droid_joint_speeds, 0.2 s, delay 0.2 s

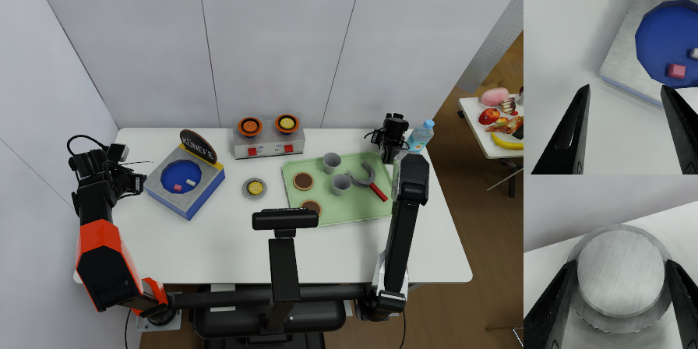R joints -10 139 -93 -14 -8 5, 590 -463 30, 79 -30 -53, -35 -94 1, 65. L joints 23 80 -68 33 -24 21, 303 386 193, 70 -9 -71, -13 -99 1, 53. Camera -169 40 955, 53 -2 -85, -1 -100 1

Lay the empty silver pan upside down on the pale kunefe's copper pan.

[0.00, 0.00, -0.01, 0.02, 0.00, 0.00, 0.54, 0.00, 0.00, 0.00, 0.00, 0.00, 0.00, 0.42]
